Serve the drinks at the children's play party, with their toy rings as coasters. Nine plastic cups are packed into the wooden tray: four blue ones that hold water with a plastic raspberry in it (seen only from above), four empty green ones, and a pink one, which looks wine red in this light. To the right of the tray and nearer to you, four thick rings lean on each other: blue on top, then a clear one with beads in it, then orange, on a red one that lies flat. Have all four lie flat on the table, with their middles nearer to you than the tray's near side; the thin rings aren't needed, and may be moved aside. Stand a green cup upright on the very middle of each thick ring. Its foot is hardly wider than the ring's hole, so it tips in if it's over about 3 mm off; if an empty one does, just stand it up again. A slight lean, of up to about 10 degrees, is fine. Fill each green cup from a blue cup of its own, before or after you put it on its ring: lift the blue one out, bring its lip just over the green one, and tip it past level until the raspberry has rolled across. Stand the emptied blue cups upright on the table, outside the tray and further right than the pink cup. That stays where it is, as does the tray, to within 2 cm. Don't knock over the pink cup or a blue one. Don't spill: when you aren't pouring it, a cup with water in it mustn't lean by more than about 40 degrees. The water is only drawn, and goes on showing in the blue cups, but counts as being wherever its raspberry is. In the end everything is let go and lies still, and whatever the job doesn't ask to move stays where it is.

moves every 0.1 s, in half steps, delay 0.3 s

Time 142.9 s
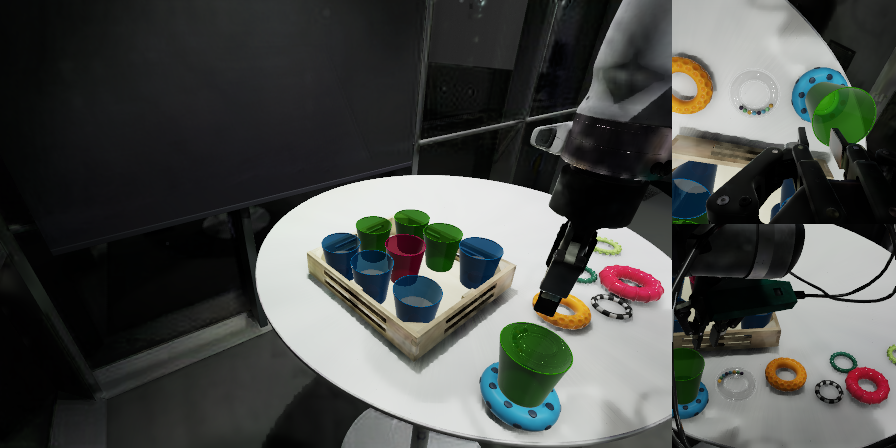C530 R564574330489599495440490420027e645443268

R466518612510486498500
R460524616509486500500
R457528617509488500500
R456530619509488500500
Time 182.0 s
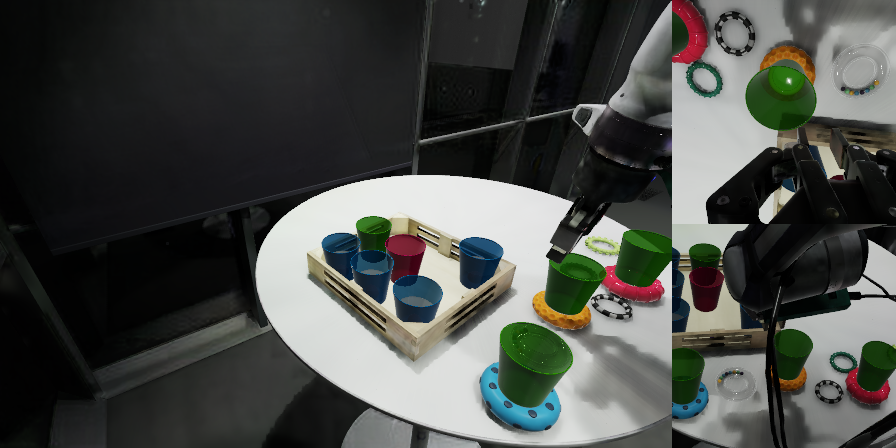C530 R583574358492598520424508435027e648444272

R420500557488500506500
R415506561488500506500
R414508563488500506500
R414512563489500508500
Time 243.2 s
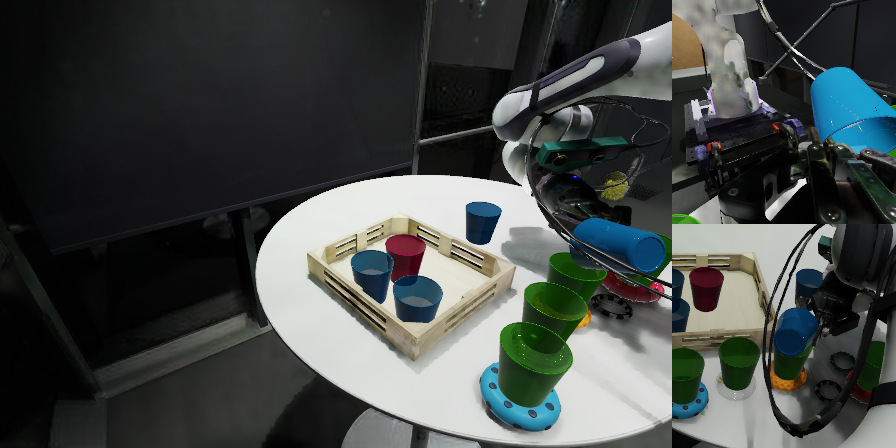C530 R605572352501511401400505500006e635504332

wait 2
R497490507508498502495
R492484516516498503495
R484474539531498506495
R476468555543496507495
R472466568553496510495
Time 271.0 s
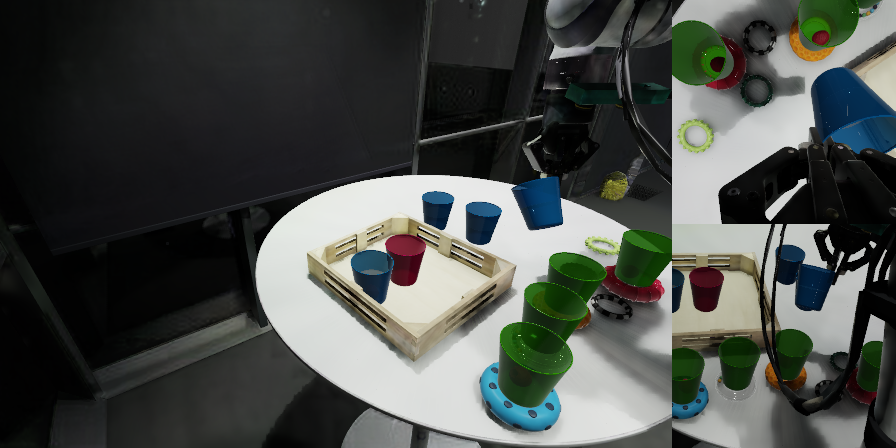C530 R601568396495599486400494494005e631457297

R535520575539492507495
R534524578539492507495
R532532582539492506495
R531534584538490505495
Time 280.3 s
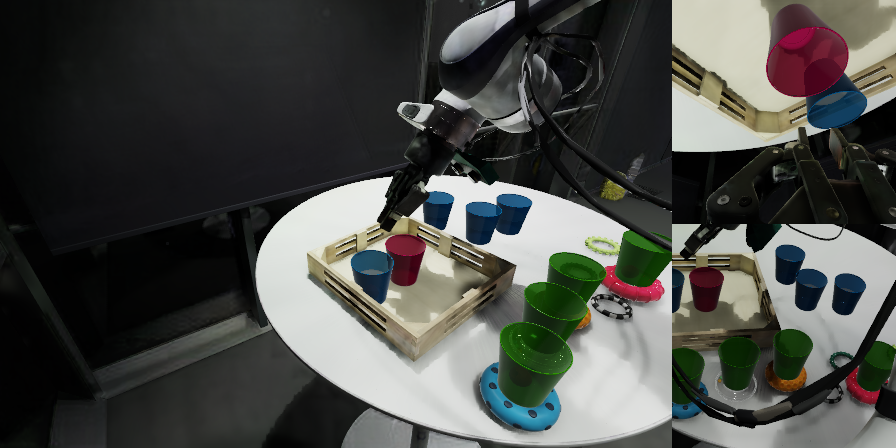C530 R519578384448584483510486401027e627475315

R501526503498496495500
R502524501498496495500
R502524501498496495500
R499522502498498495500
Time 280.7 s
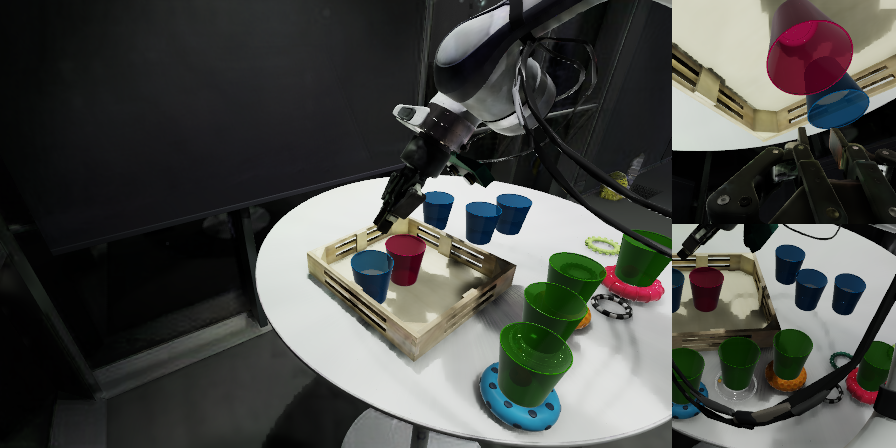C530 R518578384448584483511486402027e627476316

R499518502
R499510502
R501504503
R504498502
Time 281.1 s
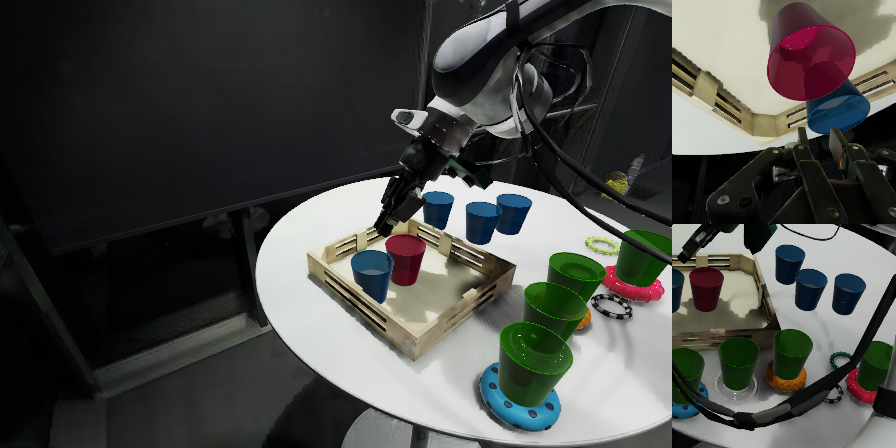C530 R518581384450584481513486402027e626478316

R504496502
R503496499
R504496497
R504498497
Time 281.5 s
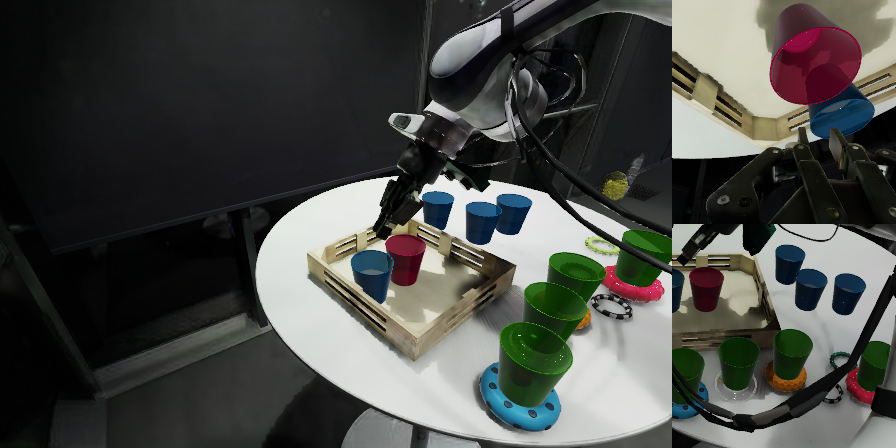C530 R518582384451585481513485402027e625479317

R504498497
R504498497
R504498497
R504498497
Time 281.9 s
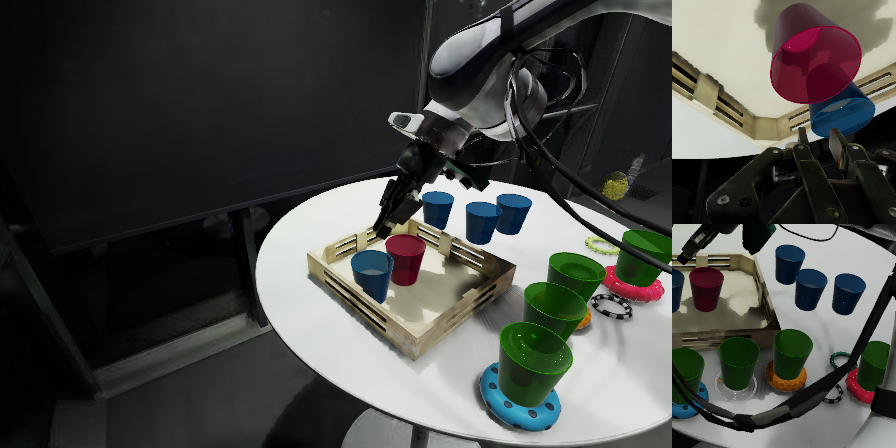C530 R518582384451585481512485402027e625479317

R487522494
R471548491
R463560489
R458570491
R456570499
R464556505
R473542509
R481526516503502504500
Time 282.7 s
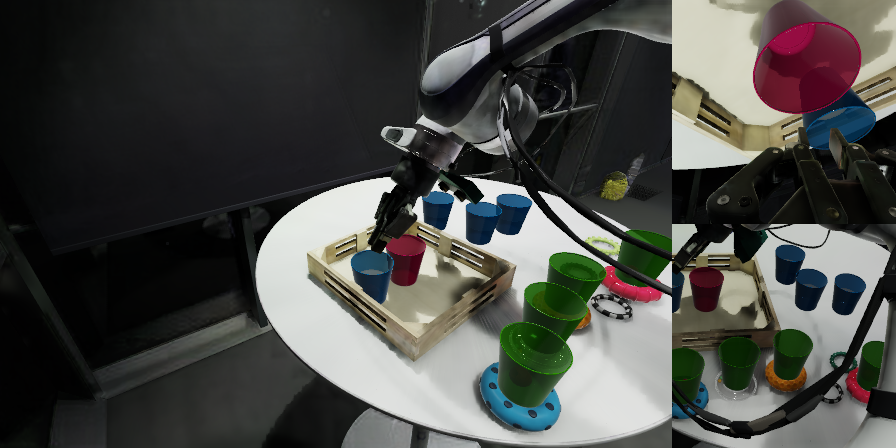C530 R514589380453586479513484402027e622482317

R486514515503502504500
R487508518504502506500
R489508515502502505500
R489508515
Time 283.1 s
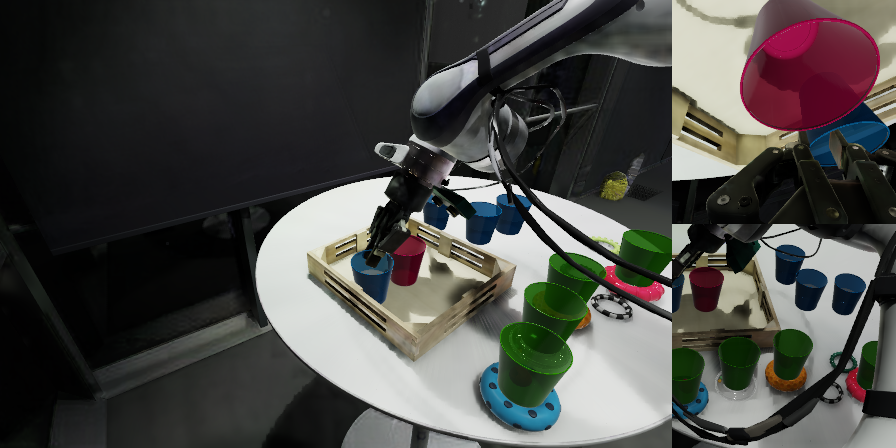C530 R513594379453586479513484402027e620485318

R488510512
R488508512503502504473
R489508508503502504473
R492504503501500503476
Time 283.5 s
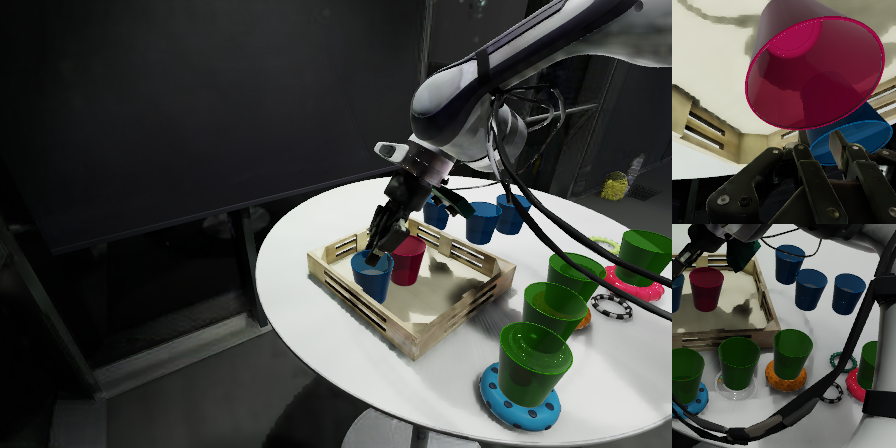C530 R512594380452586480513484402027e620486318

R494500499501500503486
R497498496499498502495
R499498497499498502495
R501498498499498502495
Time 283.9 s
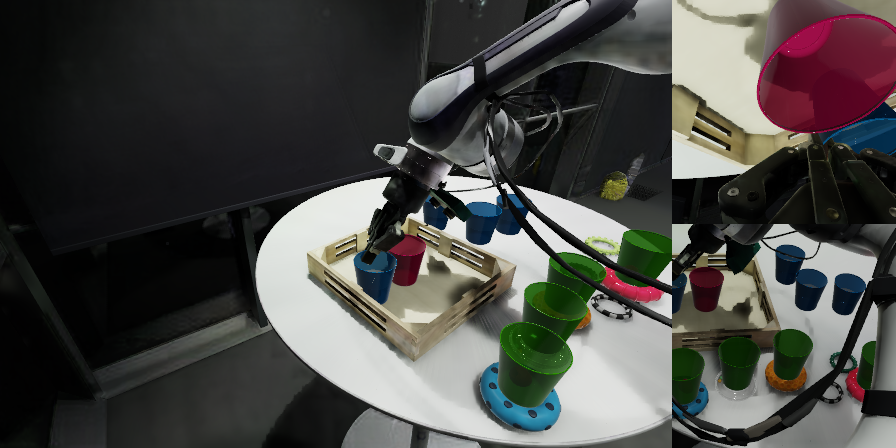C530 R511595381451585481512485402006e620487319

hold
hold
hold
hold
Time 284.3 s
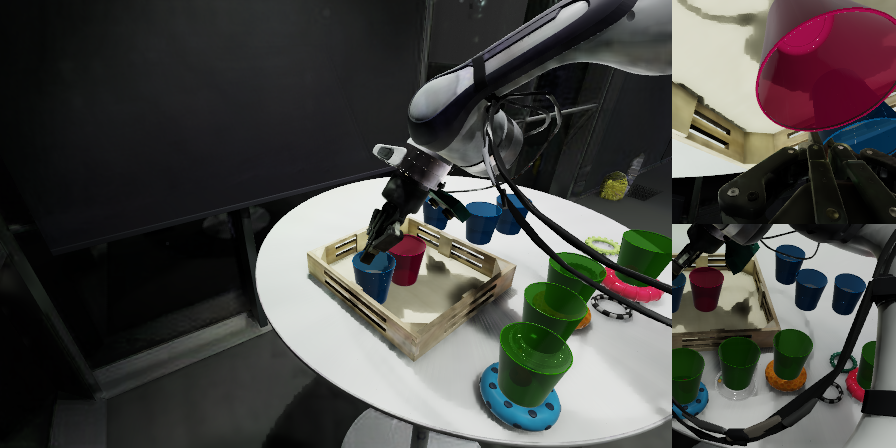C530 R511595381451585481513485402006e620487319

R504484497
R504468495
R508440493
R512412488
R516380485
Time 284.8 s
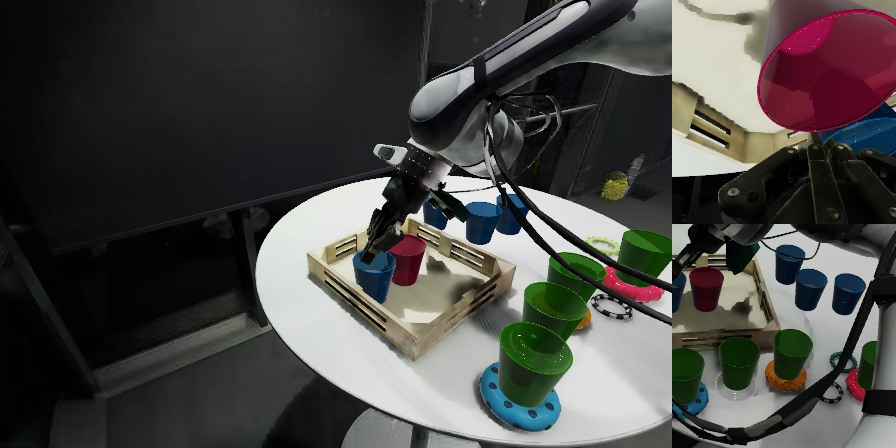C530 R511594381450585481513485402006e620487319

R519358483
R523388480496502494495
R524428478497504492495
R525470476497504492495
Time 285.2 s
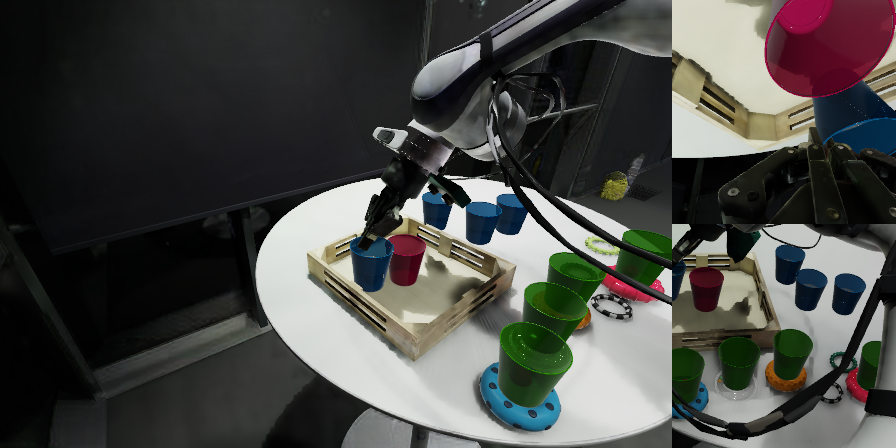C530 R510582383448584481514487402006e622483318

R523494475495504491495
R521500479495502493495
R520496485496504494495
R519490489498502495495
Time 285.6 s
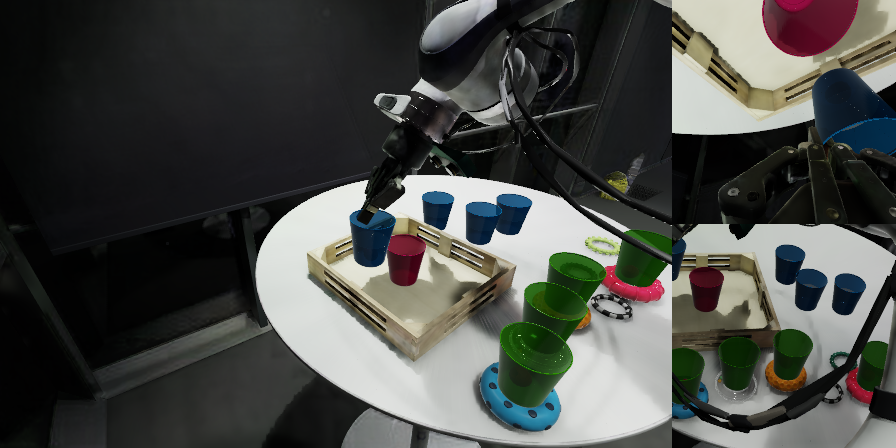C530 R510574382449584481514487402006e624478315

R515488492
R512490494
R505494498
hold
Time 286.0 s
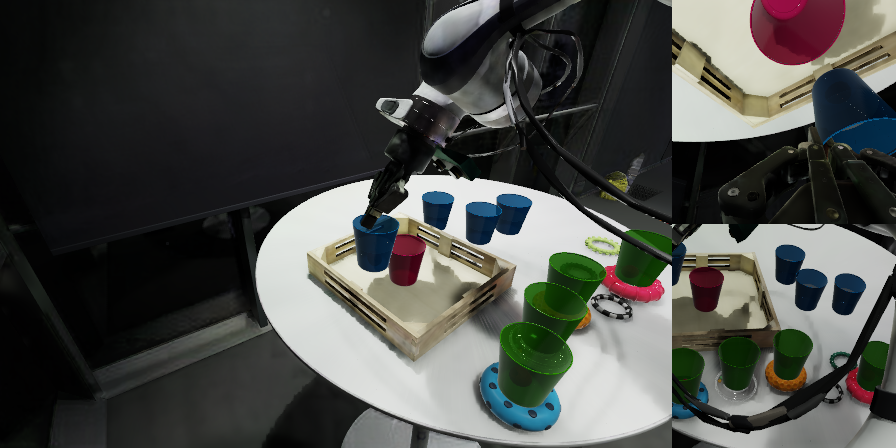C530 R512574380450584481513485402006e624476314

R499504502
R496506503
R495506502
R495504502
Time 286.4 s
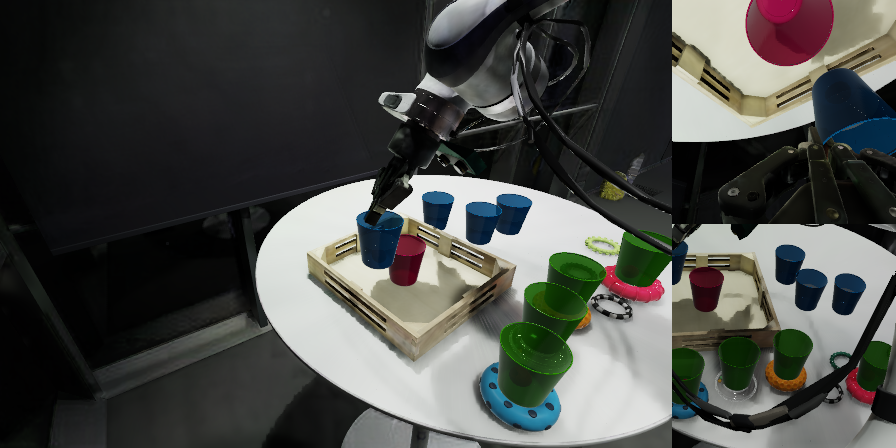C530 R513573379451585481513485402006e625475313

R495502502
R494502504
R494502504
R494502504
R496502505
R496502505
R496502505
R511492496498508499495
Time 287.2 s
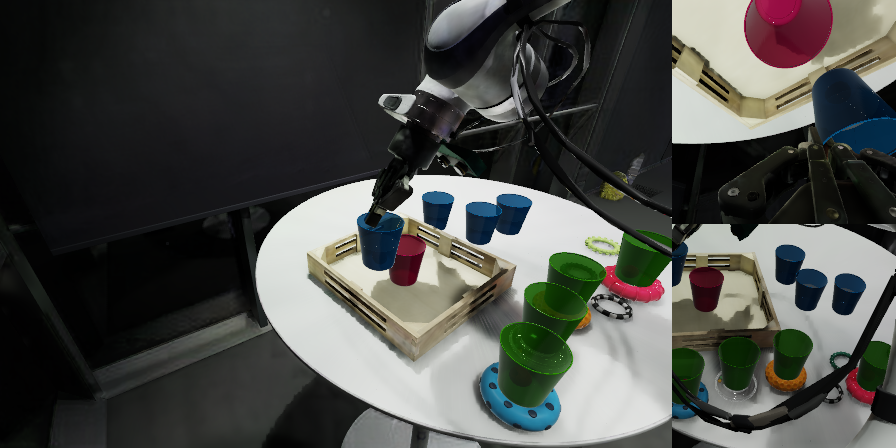C530 R513573379451585481513485402006e625474313

R528482487498516495495
R553474472495524491495
R576464457494530488495
R585460448495532487495
R596458439495534487495
R604460435493536486495
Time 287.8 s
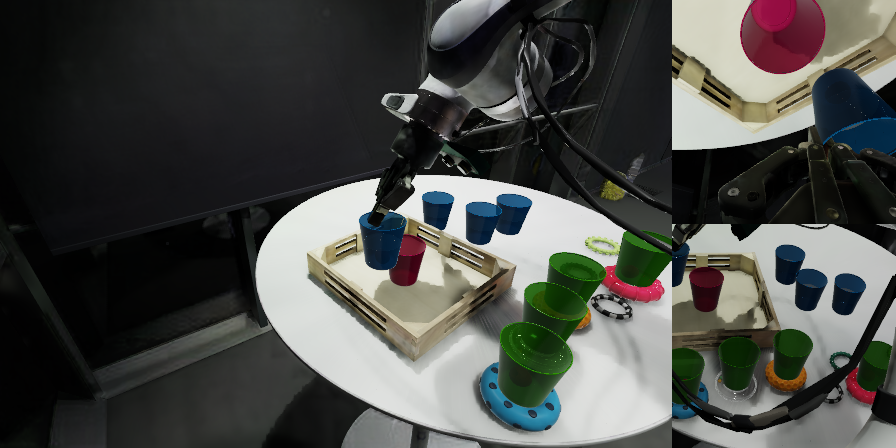C530 R516572378453586482505482402006e626471311

R605464433493536486495
R608468432494538484495
R609470430496538485495
R606472431495538487495
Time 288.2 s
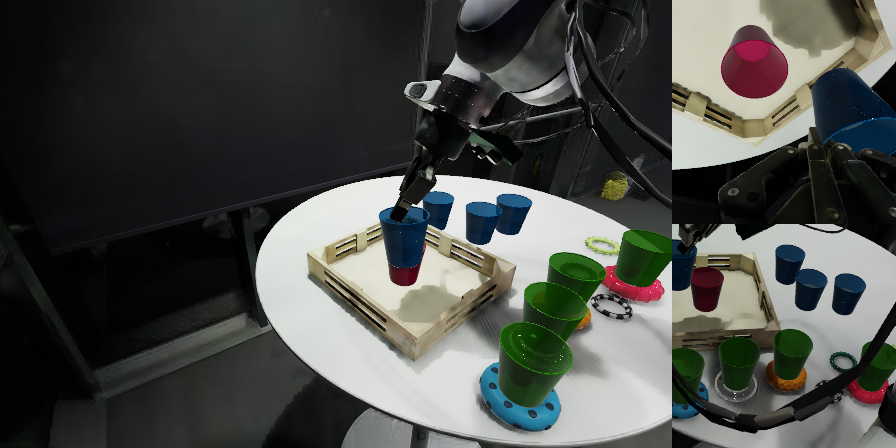C530 R527567372457589486488479403006e631461302

R605474428495538487495
R605474428495538487495
R600476430495538487495
R600476430496538485495
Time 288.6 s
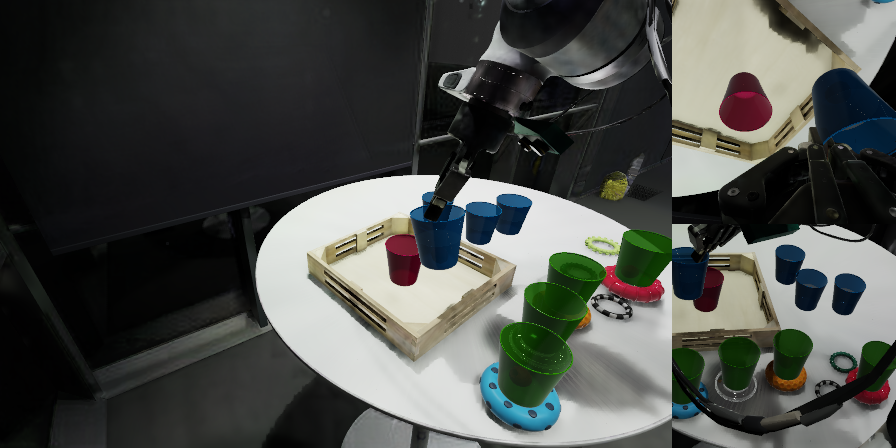C530 R540564365462592489471477407006e636453291

R601478428496538485495
R597482431498536486495
R600484430497536483495
R603488428497536483495
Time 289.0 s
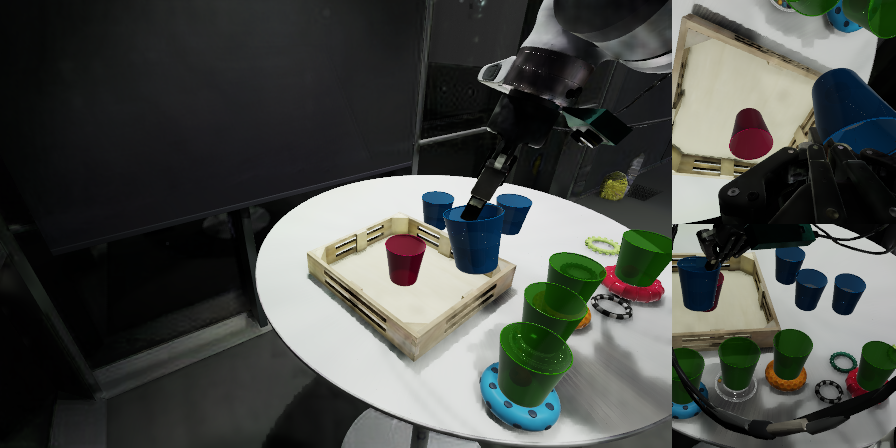C530 R551561357466594492453476415006e642447280

R600490430497534483495
R602494427494534484495
R602496425493536483495
R597498431494534484495
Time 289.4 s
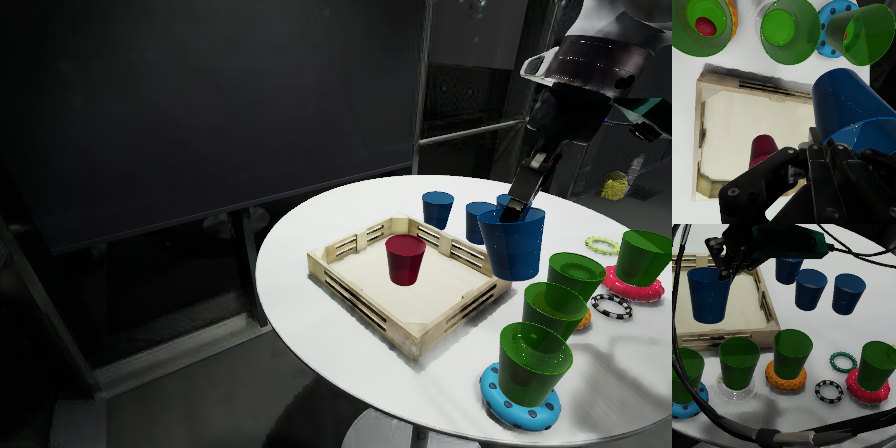C530 R562559349472596495438478425006e647443269

R597506431495534482495
R600514430495536482495
R592516438495534482495
R588534440495536482495
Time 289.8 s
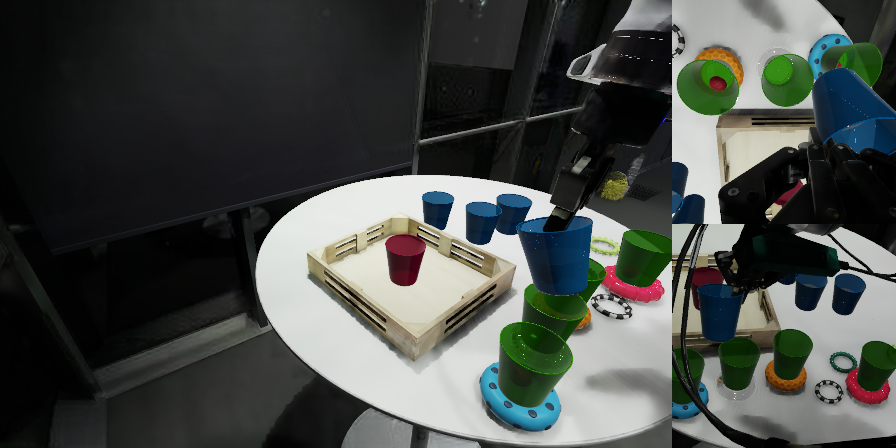C530 R573559341478597495425480437006e652442259

R581548441493538481495
R568548450495532482495
R552554461490530480495
R537558473485528480495
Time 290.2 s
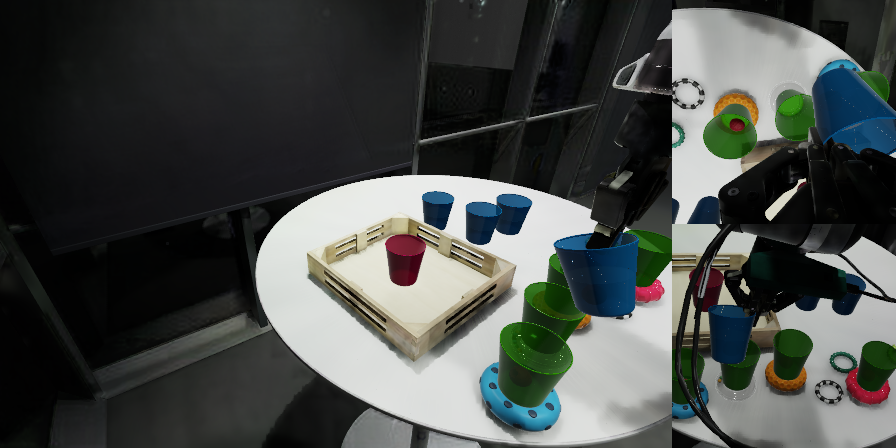C530 R583563333484599494414483452006e655441253

R525550485474520476495
R517546493460512477495
R507532503451506477495
R498524513449504478495
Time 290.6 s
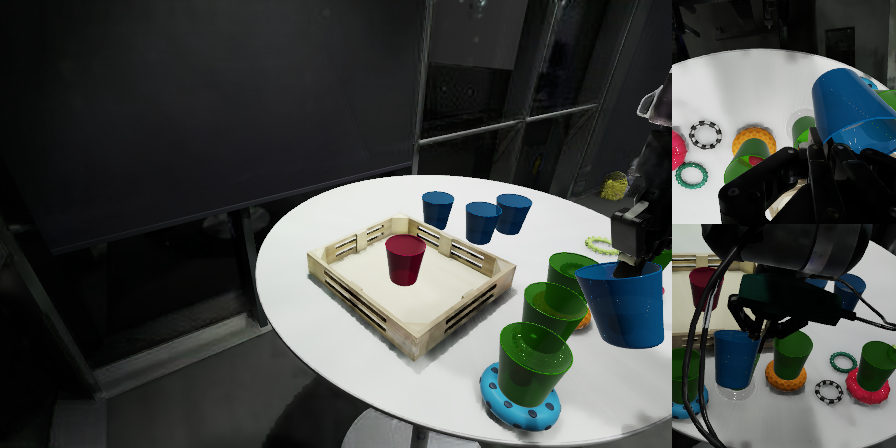C530 R589570328492599489407489465006e654442254

R494520517447504477495
R492516516445502476495
R490514515444502478495
R490514515444502478495
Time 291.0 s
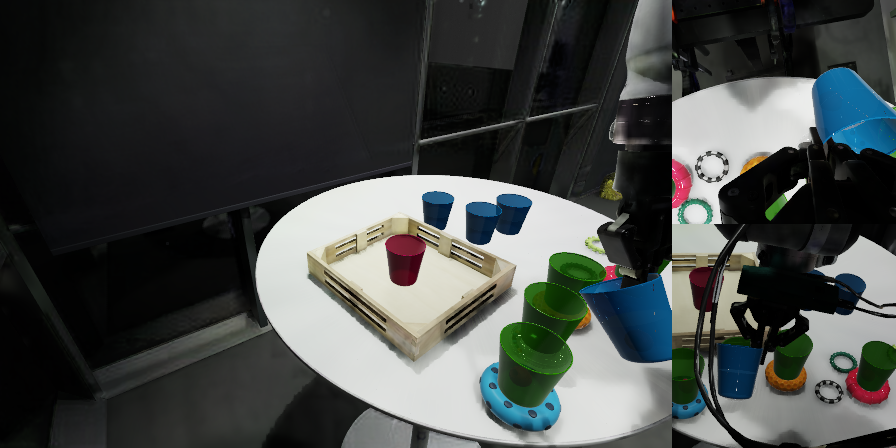C530 R590572328503594467405492469006e648443269

R490512517444502478495
R490508517444502478495
R490506517444502478495
R489504519444502478495
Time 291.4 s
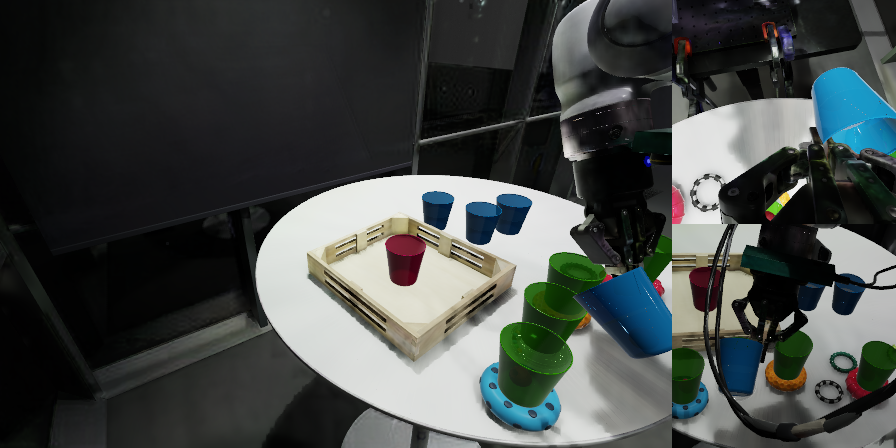C530 R590573329513582444404495471006e642450288

R489502519446500479495
R486500520446500479495
R487498518450500480495
R487496518453500482495
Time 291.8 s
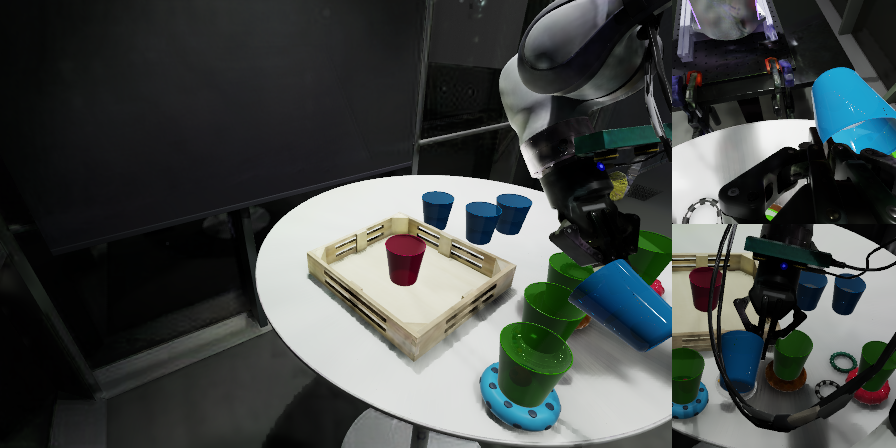C530 R589573330520563425404498472006e637461305

R485496517458500482495
R483494516459500483495
R481492516459502485495
R480492515460502485495
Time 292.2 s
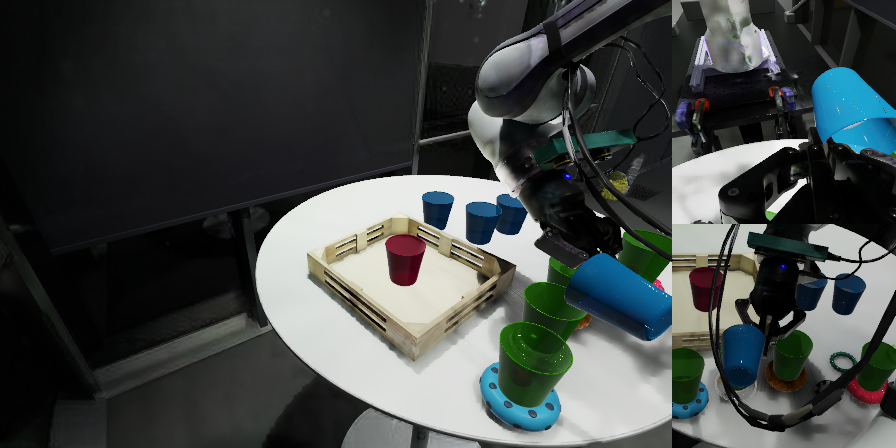C530 R589573332526542413404501472005e632476318

R480492515460504487495
R478492514461504488495
R480494510470504492495
R482494509482504496495
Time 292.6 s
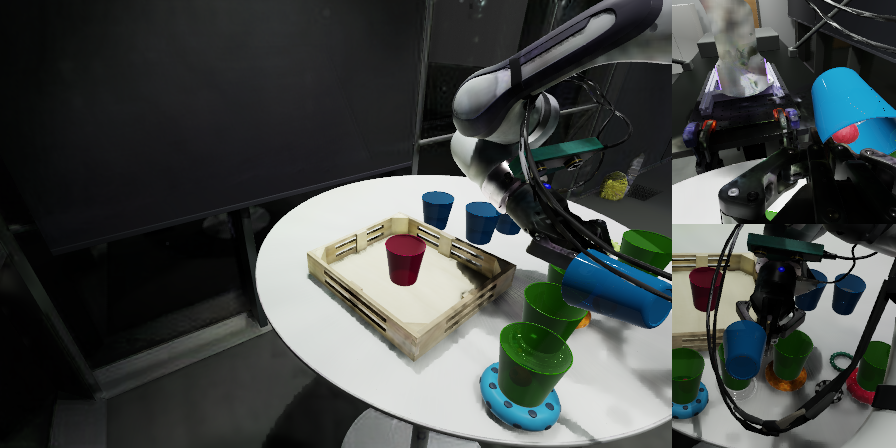C530 R589573334529524407404504471005e628490325

R484492506489504499495
R485486504493502501495
R487482500493502501495
R487482498493504501495
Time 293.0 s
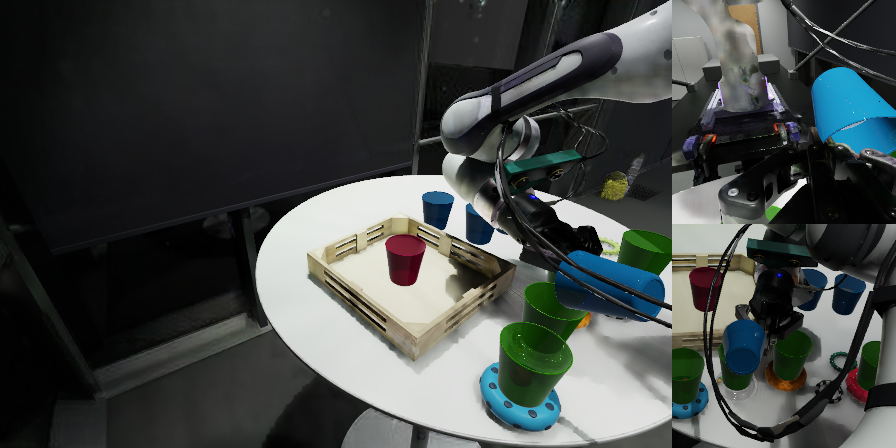C530 R588574335530513405404505471005e626501328

R490490497
R496496498
hold
hold
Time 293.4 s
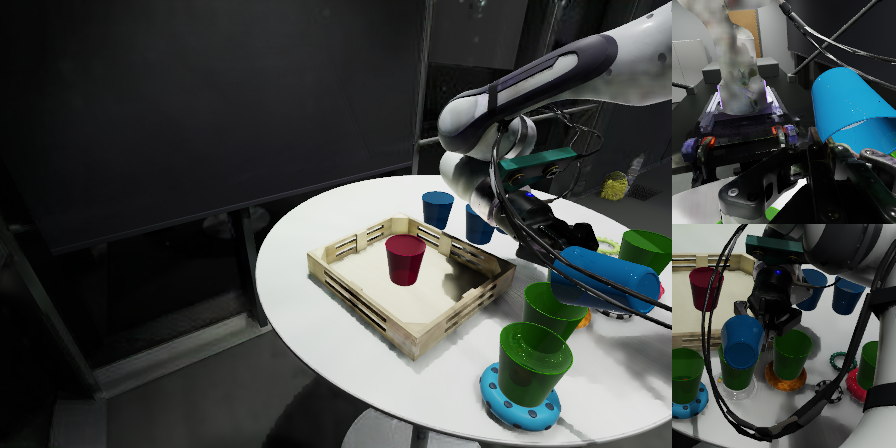C530 R587572336529512405404504472005e626503329

hold
hold
hold
hold
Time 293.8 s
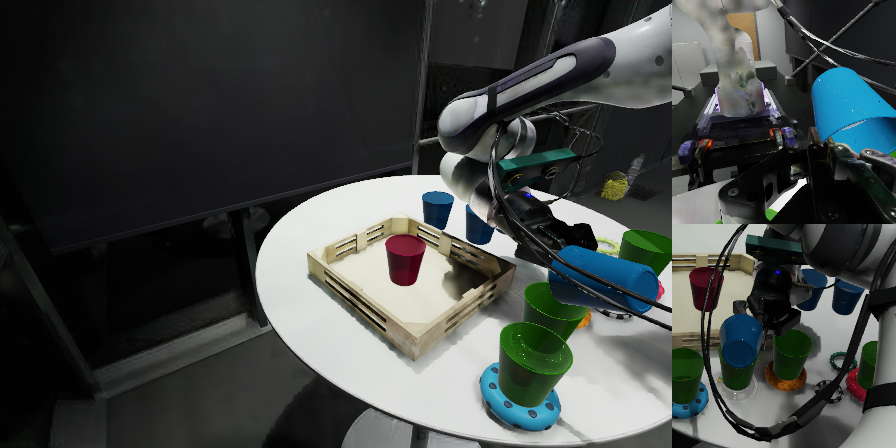C530 R586572335528510405404504472005e626503329

R502490514510500503495
R504482529518500504495
R507472554531500508495
R513468575541500511495
R513474566539500512495
R515476571542500514495
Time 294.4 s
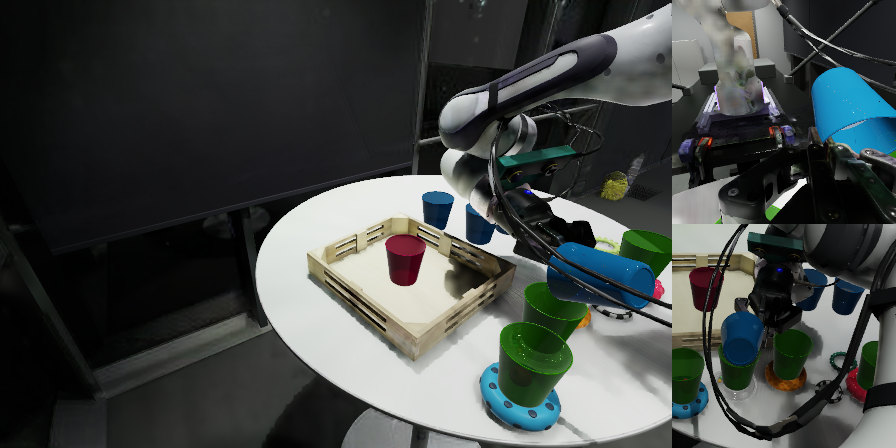C530 R586571338527514405404504473005e626502329

R516482578544498514495
R515492565539496512495
R516490572540494513495
R515490580544494514495
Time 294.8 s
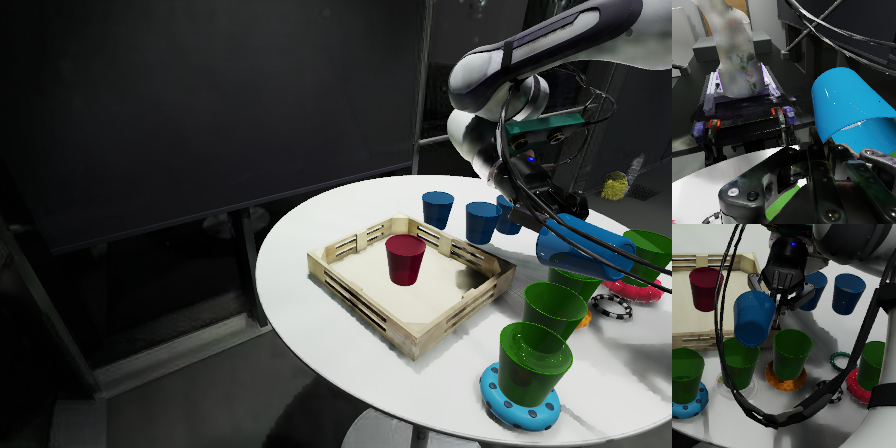C530 R587566349523533408403504477005e628496328

R516494570538494514495
R517490577541494515495
R518490584544494514495
R517492570539494512495
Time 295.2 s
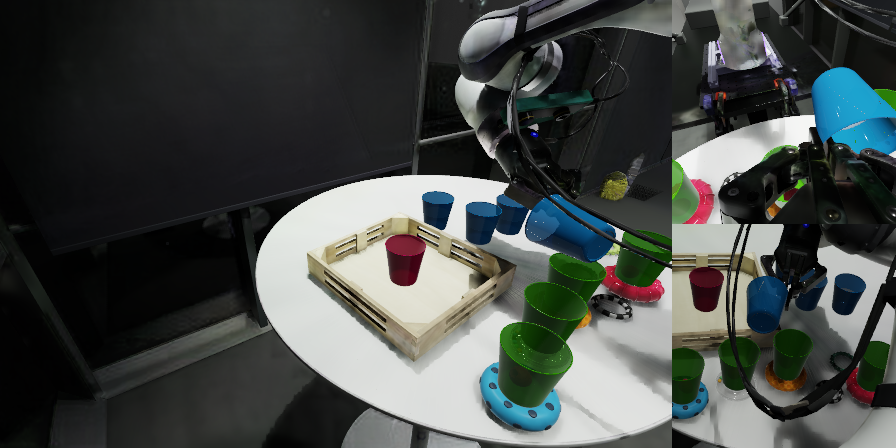C530 R588564360520550416402503479005e630491326

R519490576540494513495
R518492582545494513495
R519494567539492512495
R522492570540492510495
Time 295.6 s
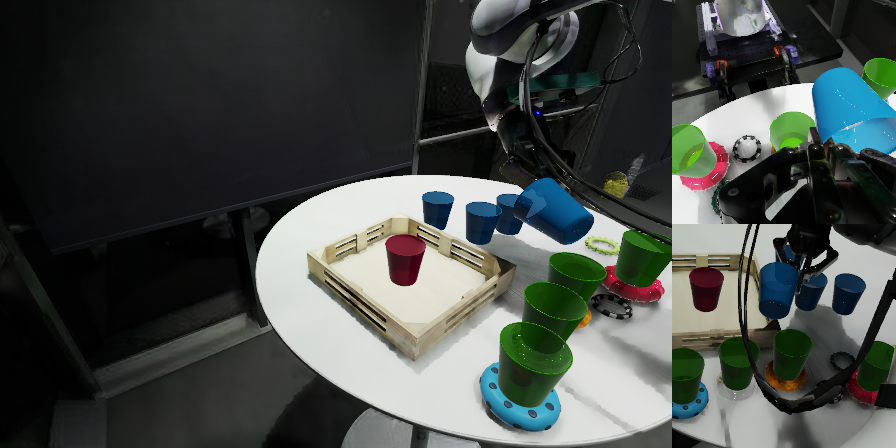C530 R588562371515566426402501481005e632486324

R523492577543492512495
R522496566538492509495
R524494571540492510495
R523494577542492509495
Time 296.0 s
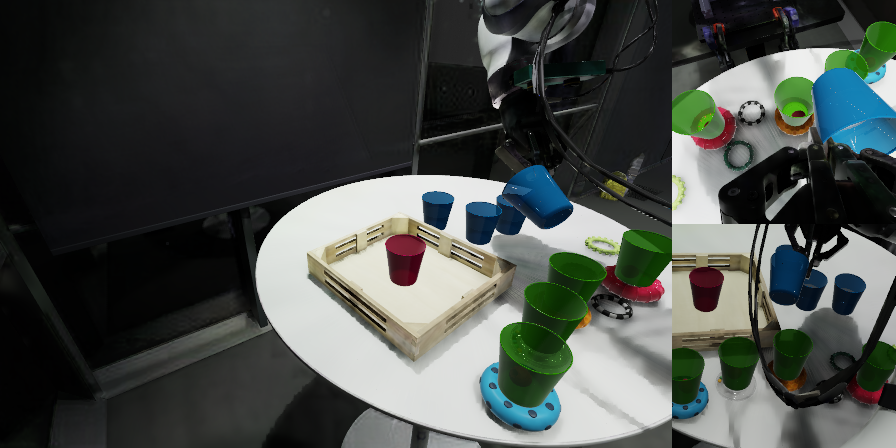C530 R588561384510579440401499483005e634481323

R522496566539490507495
R522494570540490508495
R521494577544490510495
R519496567539490507495
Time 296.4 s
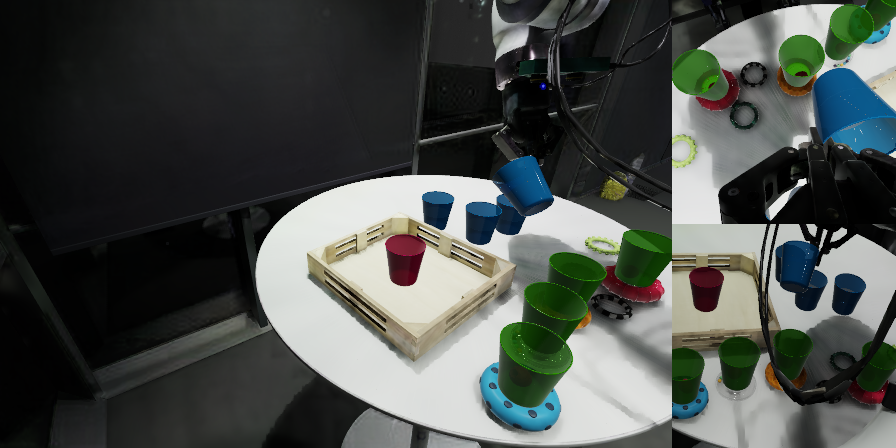C530 R589560396504589455401497485005e637477321

R522496570541490506495
R521496577543490507495
R519496567539490506495
R519496571539490506495
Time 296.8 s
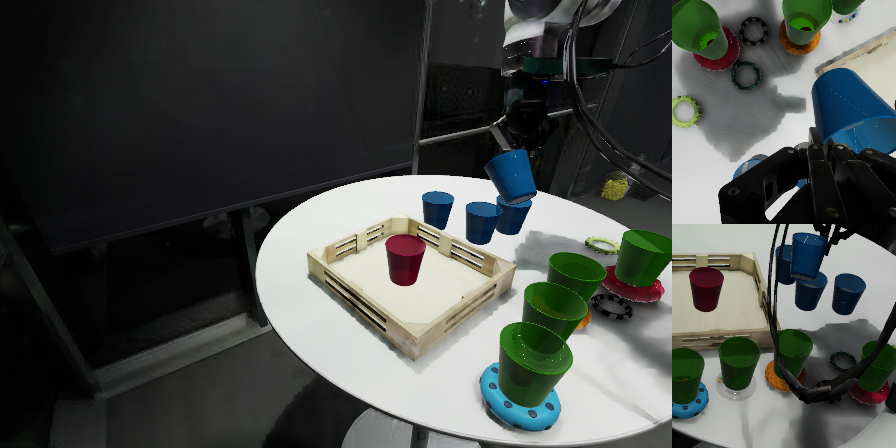C530 R590560407499596471401494485005e639474319

R518496578544490505495
R516496570539490506495
R516498572540490504495
R515500576542490505495
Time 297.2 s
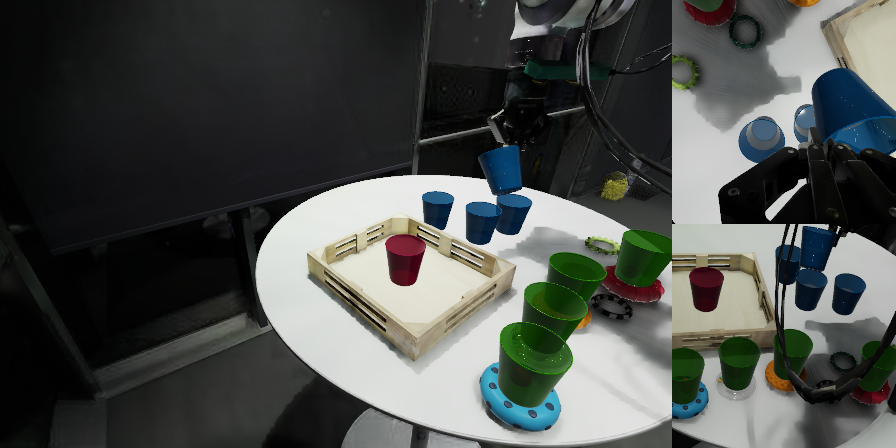C530 R591561420493599489401492486005e641472318

R513498570540490504495
R512502572542490505495
R511506579543490503495
R508508575541488502495
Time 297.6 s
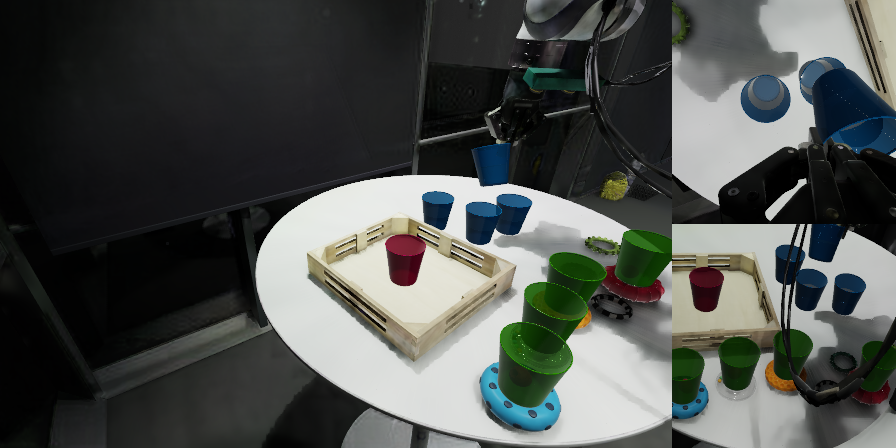C530 R592562433488599507402489486005e642471318

R505520578541488502495
R501532580543488503495
R500538578543490503495
R498560555533488500495
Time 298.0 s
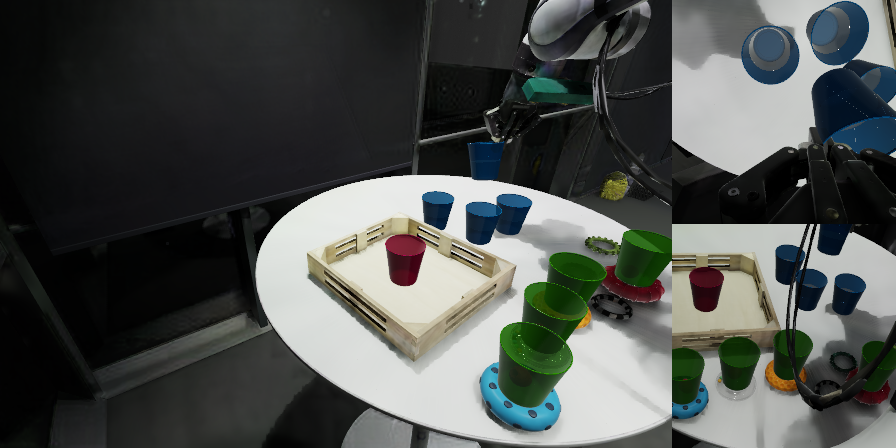C530 R593563445484596525402487486005e643473319

R495576533525488499495
R493584519521488497495
R492560512518488495495
R493558505514486493495
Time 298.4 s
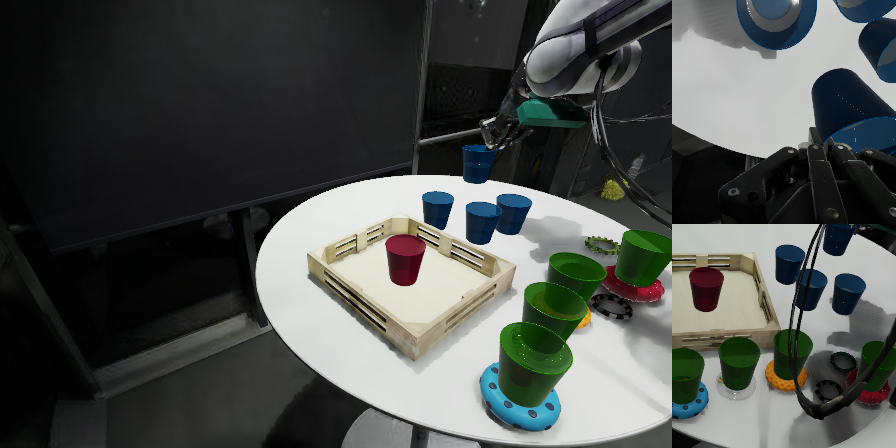C530 R594572454481590538402486485005e643477322

R492552503512486494495
R490550502512486494495
R490546506512488494495
R489540508512488494495
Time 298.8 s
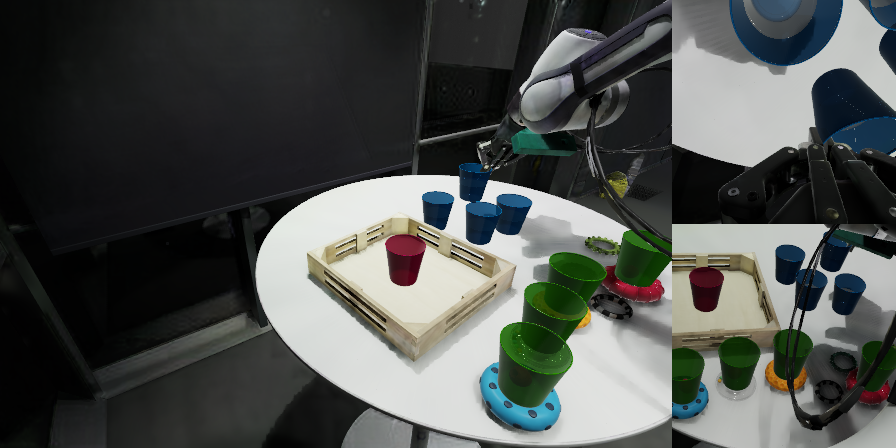C530 R594584455480589541402485485005e642483326

R490522511512488494495
R488514512512486493495
R488508512512486493495
R488504512512486493495
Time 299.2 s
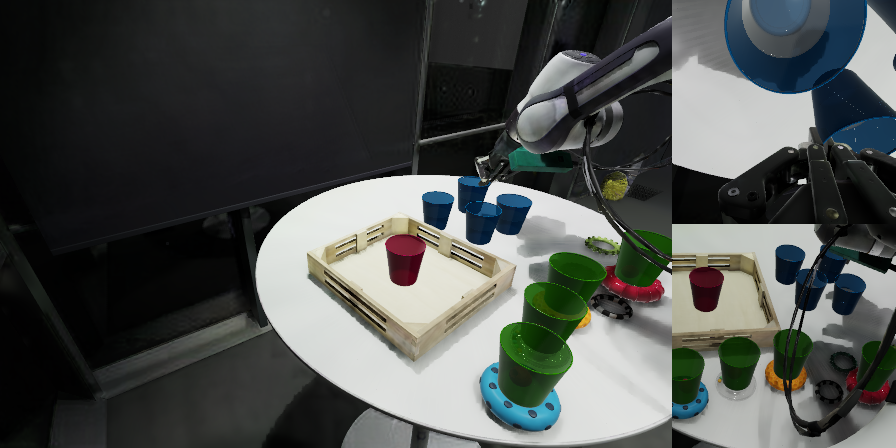C530 R595592454480589540402485485005e642487328

R487504509512486494495
R487504509512486494495
R488504507512486494495
R488502506512488494495
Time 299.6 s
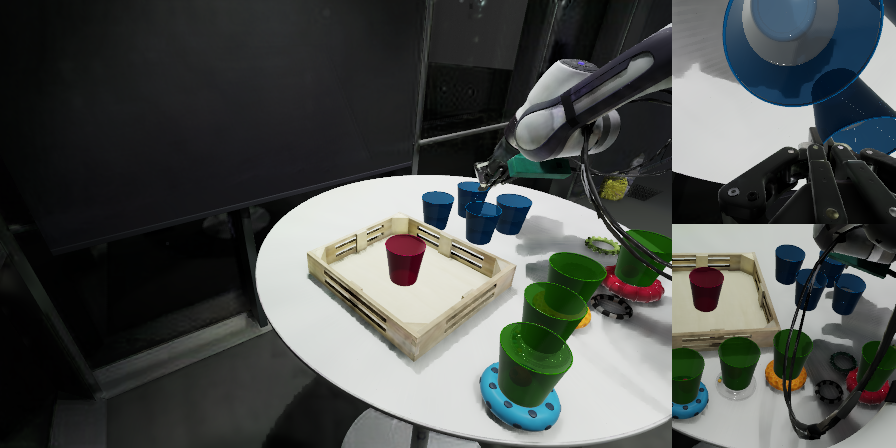C530 R595594454480589541402485485005e642488329

R490500502512488494495
R489500499512488494495
R491500496510488494495
R493500492510488494495
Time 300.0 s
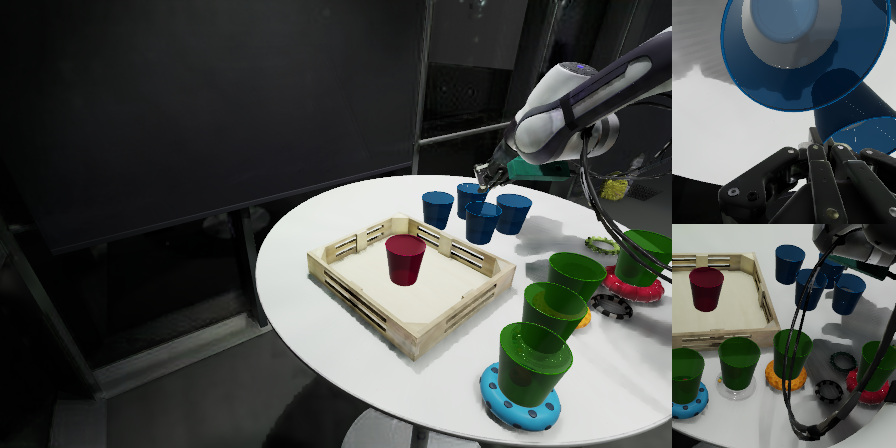C530 R595595455480589541402485485005e641489329

R493500492510488494535
R493500492510488494535
R493500492508488493533
R493498492508488493523
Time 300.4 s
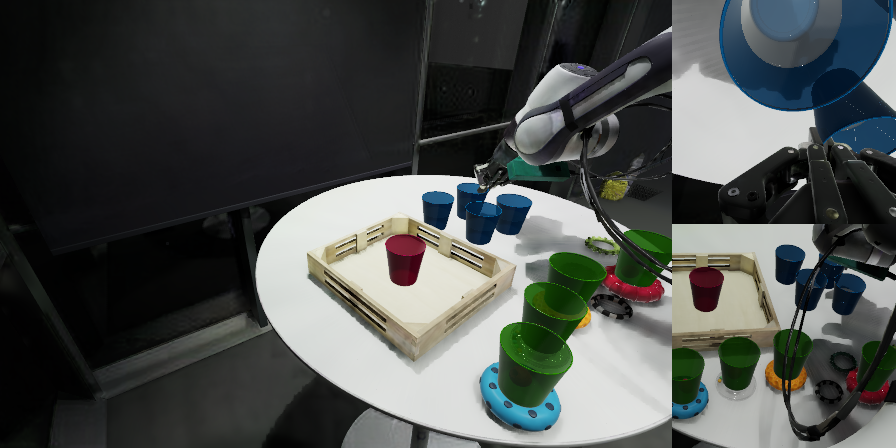C530 R595595455480589542402485485007e641489329

R492498494508486493514
R493498492507488495500
R496498494504492495500
R500496496504496497500
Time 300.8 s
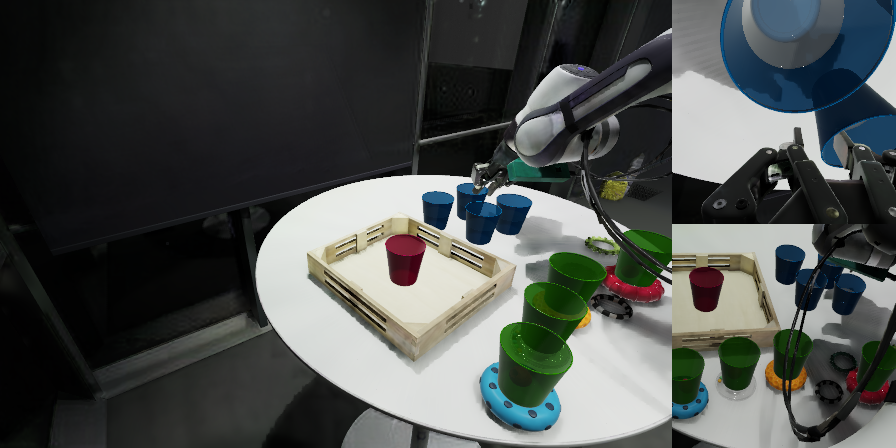C530 R594596455480588543402487483040e641489329

R502494496
R502494496
R502494496
R502494496
